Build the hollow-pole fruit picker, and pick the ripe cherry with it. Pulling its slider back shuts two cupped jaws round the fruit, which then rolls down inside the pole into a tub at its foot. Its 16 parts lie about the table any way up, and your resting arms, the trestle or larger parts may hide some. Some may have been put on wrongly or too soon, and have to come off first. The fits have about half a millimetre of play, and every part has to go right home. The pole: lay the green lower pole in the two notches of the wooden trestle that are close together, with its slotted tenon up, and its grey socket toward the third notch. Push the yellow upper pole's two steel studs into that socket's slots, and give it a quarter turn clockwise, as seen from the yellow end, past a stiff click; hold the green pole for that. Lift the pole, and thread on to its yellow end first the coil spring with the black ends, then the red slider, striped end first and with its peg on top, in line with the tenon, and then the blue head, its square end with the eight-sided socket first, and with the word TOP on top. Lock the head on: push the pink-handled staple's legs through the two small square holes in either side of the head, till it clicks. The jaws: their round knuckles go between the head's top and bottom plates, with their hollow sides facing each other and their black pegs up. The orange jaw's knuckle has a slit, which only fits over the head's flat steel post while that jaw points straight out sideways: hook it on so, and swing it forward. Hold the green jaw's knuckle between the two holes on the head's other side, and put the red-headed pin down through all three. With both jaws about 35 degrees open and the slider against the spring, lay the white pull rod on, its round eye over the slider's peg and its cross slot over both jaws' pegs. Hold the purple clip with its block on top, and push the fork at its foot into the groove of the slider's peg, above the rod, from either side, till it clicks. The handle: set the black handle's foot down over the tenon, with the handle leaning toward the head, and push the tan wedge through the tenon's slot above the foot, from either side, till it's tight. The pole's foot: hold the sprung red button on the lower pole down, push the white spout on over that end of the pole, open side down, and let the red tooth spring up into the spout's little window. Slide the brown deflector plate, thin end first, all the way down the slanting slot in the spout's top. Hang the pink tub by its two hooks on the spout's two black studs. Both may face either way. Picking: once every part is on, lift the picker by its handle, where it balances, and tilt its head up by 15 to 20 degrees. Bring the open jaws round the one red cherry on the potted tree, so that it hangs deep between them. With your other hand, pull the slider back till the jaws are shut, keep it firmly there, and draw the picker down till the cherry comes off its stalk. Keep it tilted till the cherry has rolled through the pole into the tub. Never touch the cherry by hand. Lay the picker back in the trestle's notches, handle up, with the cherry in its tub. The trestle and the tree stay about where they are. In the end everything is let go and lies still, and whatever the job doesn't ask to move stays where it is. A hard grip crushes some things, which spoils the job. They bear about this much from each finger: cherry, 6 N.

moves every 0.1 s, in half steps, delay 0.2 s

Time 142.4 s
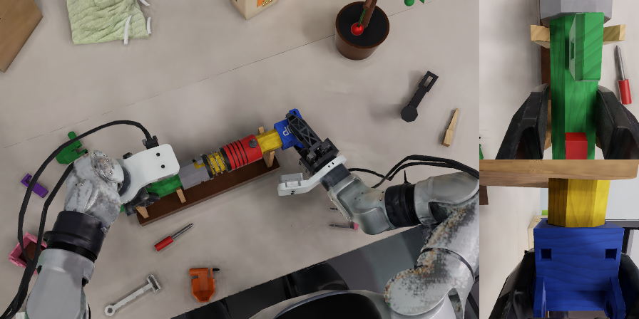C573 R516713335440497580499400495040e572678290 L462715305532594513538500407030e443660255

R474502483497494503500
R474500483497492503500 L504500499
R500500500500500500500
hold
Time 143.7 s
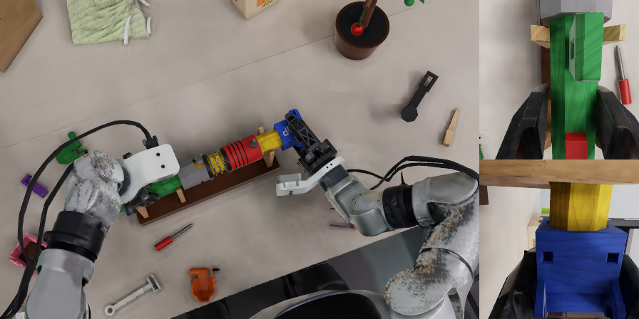C573 R516712334441497581498400494041e572679290 L462715305532594513538500407030e443660255

R490500492
R488500492
R485500489
R483500488
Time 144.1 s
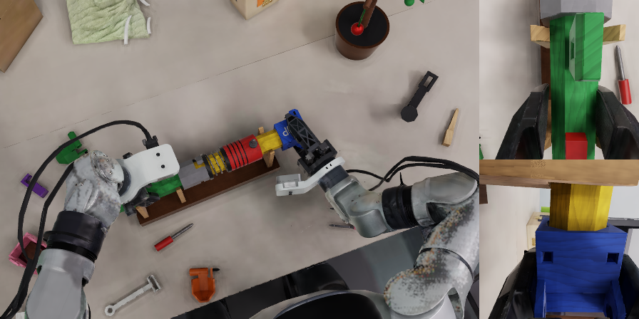C573 R516712334442497581497400493041e571679290 L462715305532594513538500407030e443660255

R481500488
R479502487
R478502484497496503500
R476502484497494503500
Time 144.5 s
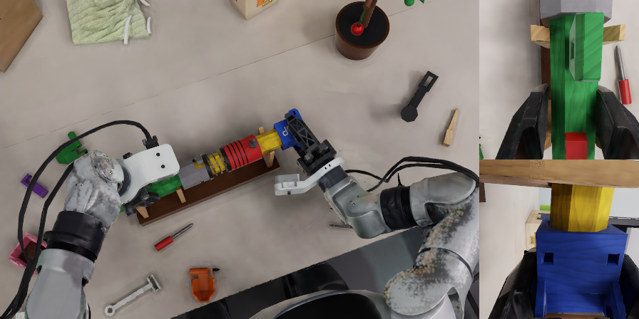C573 R516712335443496582495400493041e571680290 L462715305532594513538500407030e443660255

R473500481496494505500
R500500500500500500500
hold
R495500496499498502508
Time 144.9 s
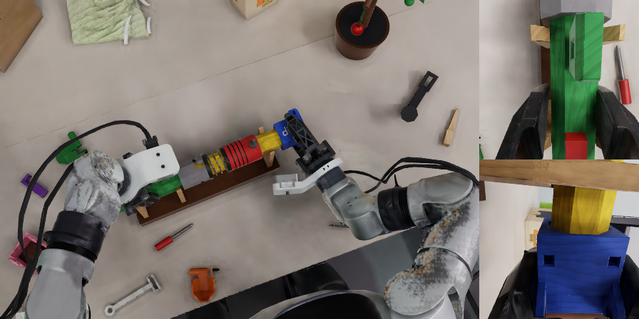C573 R516712335445497583494401492041e570680290 L462715305532594513538500407030e443660255

R497500497
R497500497
R495500496
R495500496
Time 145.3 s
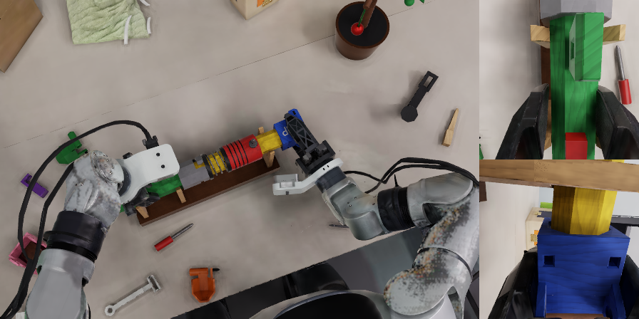C573 R516712335445497583494400492041e570680290 L462715305532594513538500407030e443660255

R495500496500498500514
R496500499500498500507
hold
R503498503
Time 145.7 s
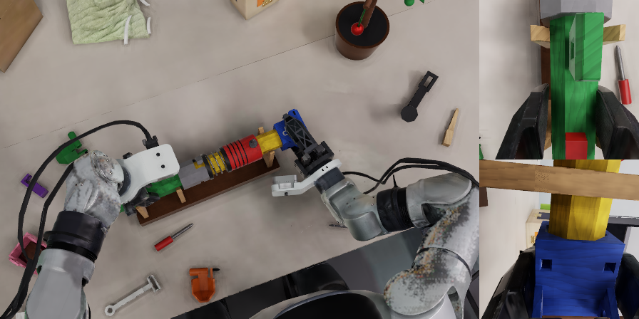C573 R514712334444497583495400493051e570680290 L462715305532594513538500407030e443660255

R503498503
R503498503
hold
R504500495497498503500
R506502489492496506500
R503502484491494510500
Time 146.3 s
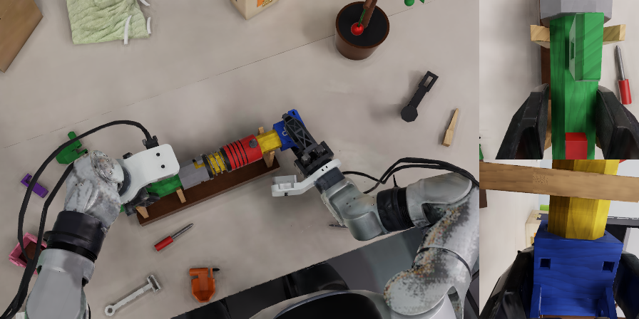C573 R515712334444496583495400492049e571680290 L462715305532594513538500407030e443660255

R502506480489492509500
R502506480489492509500
R504504480489492509500
R501504485491494508500
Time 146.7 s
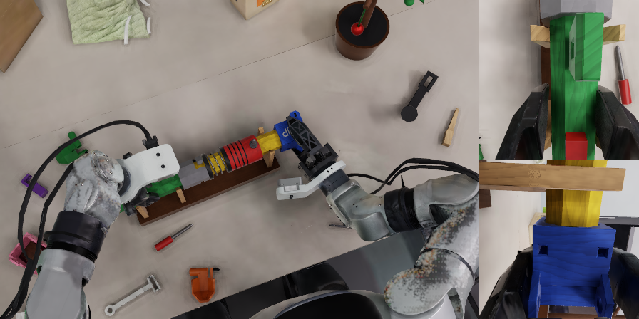C573 R516712332441498581499400497049e573679289 L462715305532594513538500407030e443660255

R499504489496496505500
R498504493
R501504496
R501504498
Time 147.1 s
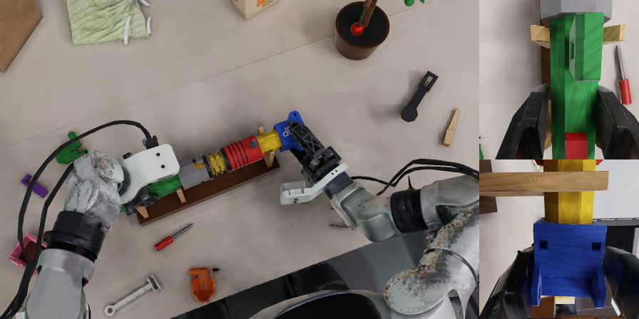C573 R516712330439498579502400500049e574678289 L462715305532594513538500407030e443660255

R501504498
hold
hold
hold
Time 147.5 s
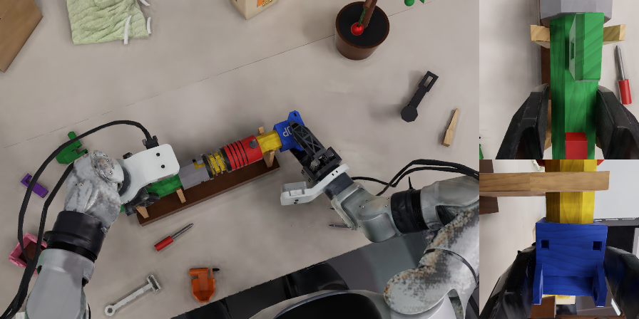C573 R516713330439499579503400500049e574678289 L462715305532594513538500407030e443660255

R500500500498500499495
R500502500498500499495
R498502499498500499495
R500500500500502500495
R500500500500502500495
R500500500500500500495
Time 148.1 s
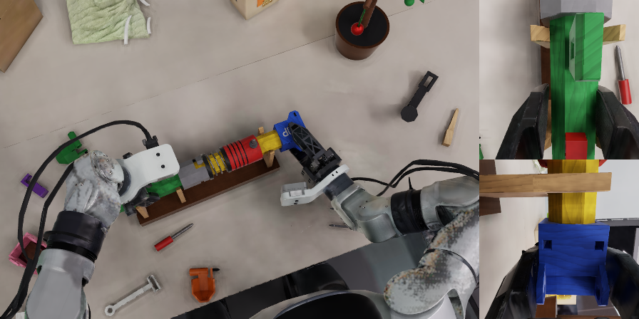C573 R516713330439499579502400501041e574678288 L462715305532594513538500407030e443660255

R500500500500500500495
R500498500500500500495
R500498500500500500508
hold
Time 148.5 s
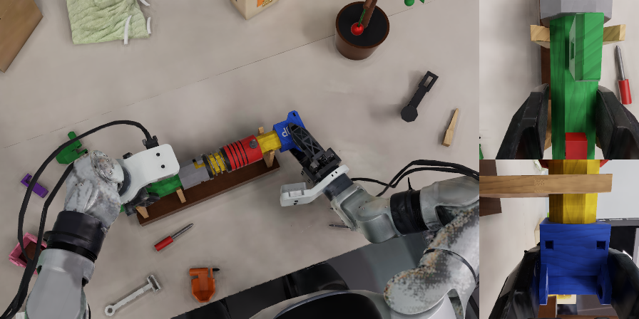C573 R516713330439499579502400501040e574678288 L462715305532594513538500407030e443660255

R498500499
R494500498
R492500498
R491500495
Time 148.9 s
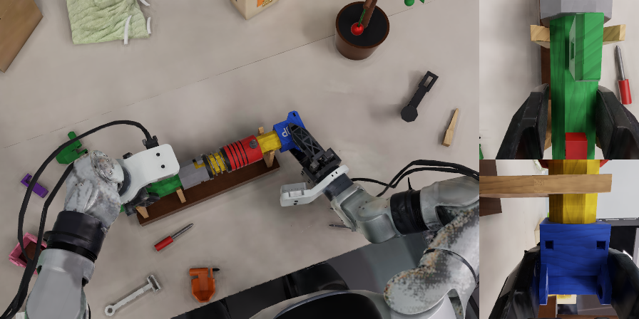C573 R516713330439499579502400501040e574678289 L462715305532594513538500407030e443660255

R491498495
R491500495
R489500494
R487500494
